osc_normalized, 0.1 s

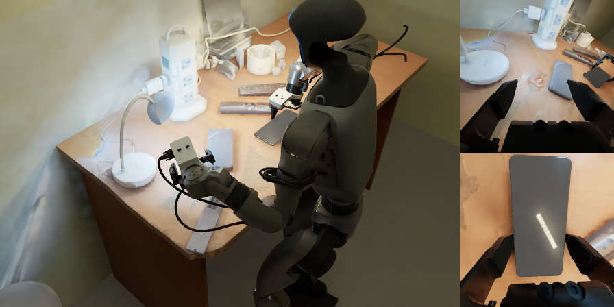R 191 -216 13, 6 34 -94, 98 -20 -1, 78. L 296 137 97, 61 -69 -38, -65 -72 26, 81. Camera -218 807 898, 37 -63 -68, -86 -51 0

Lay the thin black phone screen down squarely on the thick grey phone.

[0.002, 0.039, 0.074, 0.061, 0.021, -0.009, -0.52, -0.042, -0.033, 0.136, -0.210, -0.031, -0.114, -1.00]
